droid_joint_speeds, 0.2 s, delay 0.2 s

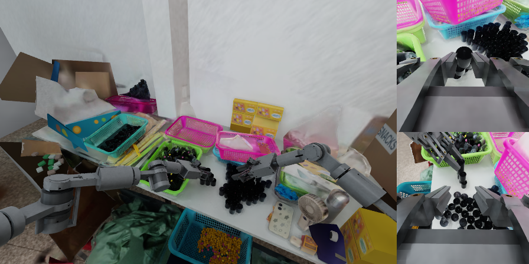R joints 131 -60 -114 -70 70 60 -35, 690 -192 173, 36 59 -73, 85 -52 0, 45. L joints 31 91 -7 -39 -47 15 -27, 754 -49 110, 47 -59 -66, -78 -63 0, 26. Torso joints 13. Base. Camera 101 0 872, 79 -1 -61, -1 -100 0

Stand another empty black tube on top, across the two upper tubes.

[0.00, 0.00, 0.00, 0.00, 0.00, 0.00, 0.00, 0.36, 0.00, 0.01, 0.01, 0.01, -0.01, 0.00, 0.00, 0.73, 0.000, 0.000, 0.000, 0.00]
